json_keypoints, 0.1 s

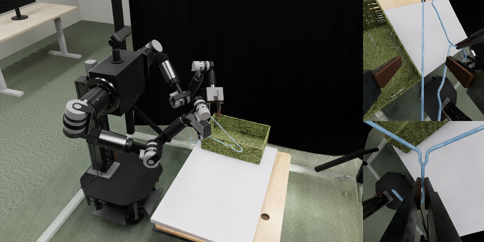R 590 -78 237, 0 26 -97, 80 -58 -16, 4. L 625 84 293, 25 -49 -83, -56 -77 29, 74. Base. Camera 951 -1458 1326, -27 78 -56, 95 32 0
{"right": {"points": [590.5, -109.6, 353.3, 580.5, -71.4, 239.3, 600.0, -85.3, 235.5]}, "left": {"points": [595.1, 143.8, 393.0, 598.5, 48.1, 306.8, 651.2, 120.9, 279.3]}, "base": [0.0, 0.0, 0.000]}

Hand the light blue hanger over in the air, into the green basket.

{"right": {"points": [590.7, -109.5, 353.3, 582.2, -72.7, 239.0, 598.3, -84.1, 235.8]}, "left": {"points": [596.6, 141.8, 388.8, 611.1, 60.4, 297.6, 641.8, 102.6, 281.3]}}
